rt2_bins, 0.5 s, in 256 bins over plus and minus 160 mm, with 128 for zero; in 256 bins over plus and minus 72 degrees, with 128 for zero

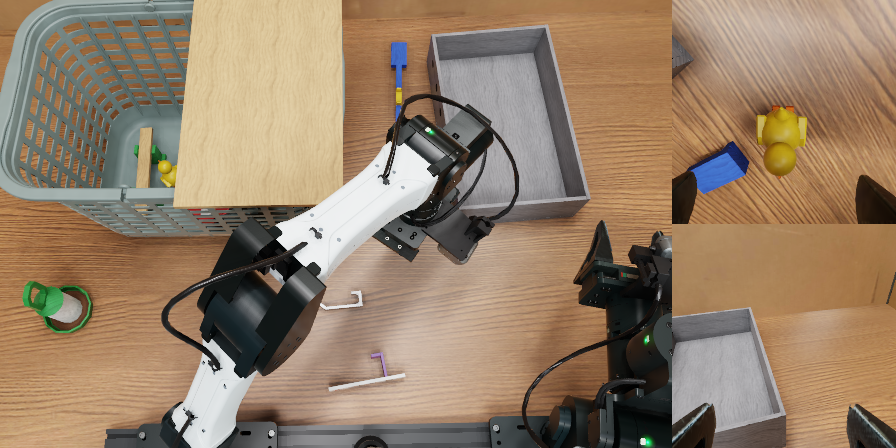R 237 -302 225, 96 -21 -18, -22 -98 0, 63. L 300 -53 97, 1 -2 -100, -82 58 -2, 75. Camera 21 35 895, 34 3 -94, -2 -100 -4

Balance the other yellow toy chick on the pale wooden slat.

0 128 128 128 128 128 128 82 128 128 128 128 128 128 49
